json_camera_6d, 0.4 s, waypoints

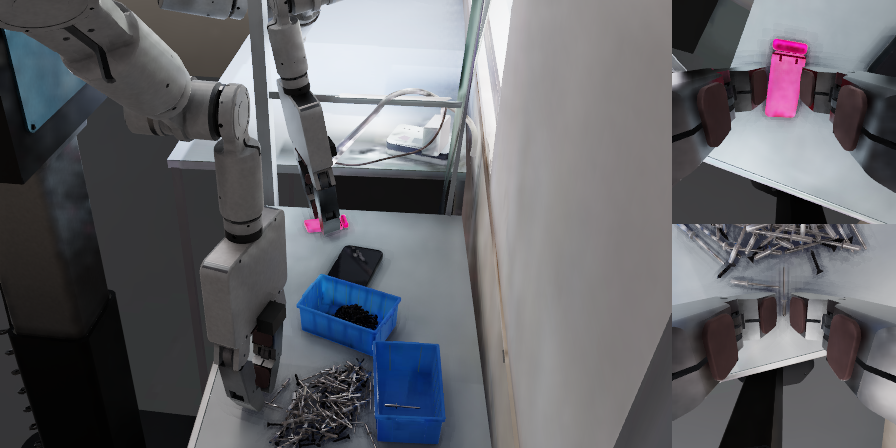R -114 246 1106, 0 83 55, -41 51 -76, 25. L -20 -6 1485, 16 79 58, 29 53 -80, 46. Camera 830, 0 -83 -55
{"right": {"position": [-0.114, 0.246, 1.106], "rotation": [0.914, 0.226, -0.337, -0.405, 0.505, -0.762], "gripper": 0.025}, "left": {"position": [-0.020, -0.006, 1.485], "rotation": [0.942, -0.302, 0.146, 0.293, 0.527, -0.798], "gripper": 0.046}}

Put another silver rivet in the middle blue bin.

{"right": {"position": [-0.115, 0.251, 1.109], "rotation": [0.914, 0.226, -0.336, -0.405, 0.505, -0.762], "gripper": 0.020}, "left": {"position": [-0.020, -0.006, 1.485], "rotation": [0.942, -0.302, 0.146, 0.293, 0.527, -0.798], "gripper": 0.046}}
